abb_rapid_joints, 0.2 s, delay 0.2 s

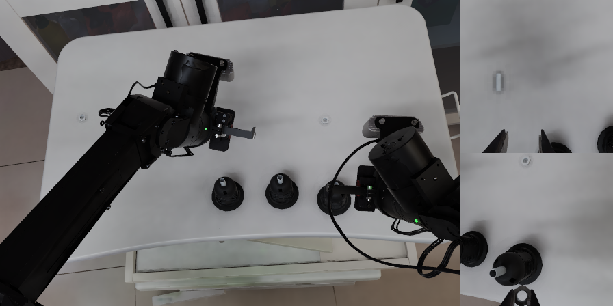R joints 43 78 64 -38 4 42, 279 -75 101, 45 32 -83, 6 -94 -32, 11. L joints -24 89 82 -46 -7 -7, 373 159 117, 46 -10 -88, -23 -97 -1, 26. Camera 0 11 849, 40 14 -90, 5 -99 -13
T_ROB_R: MoveAbsJ [43.2,78.1,64.3,-37.8,3.8,42.1], vmax, fine, tool0;
T_ROB_R: g_MoveTo 11.3;
T_ROB_L: MoveAbsJ [-24.2,88.5,82.3,-46.5,-7.2,-6.8], vmax, fine, tool0;
T_ROB_L: g_MoveTo 25.7;

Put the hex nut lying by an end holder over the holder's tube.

T_ROB_R: MoveAbsJ [44.2,78.6,65.8,-37.4,1.9,47.5], vmax, fine, tool0;
T_ROB_R: g_MoveTo 0.0;
T_ROB_L: g_MoveTo 26.4;
